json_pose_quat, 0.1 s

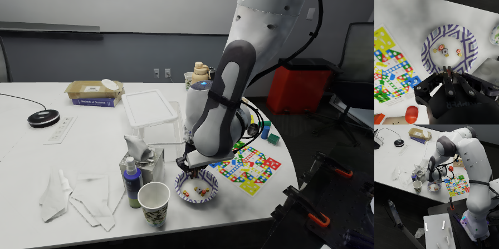R 495 136 40, 3 0 -100, 43 90 1, 11. Camera 167 515 590, 58 -59 -56, -70 -72 4
{"arm": {"position": [0.495, 0.136, 0.040], "rotation": [0.012, 0.221, 0.975, 0.004], "gripper": 0.011}}

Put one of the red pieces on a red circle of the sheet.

{"arm": {"position": [0.456, 0.072, 0.076], "rotation": [-0.006, 0.213, 0.977, 0.001], "gripper": 0.000}}
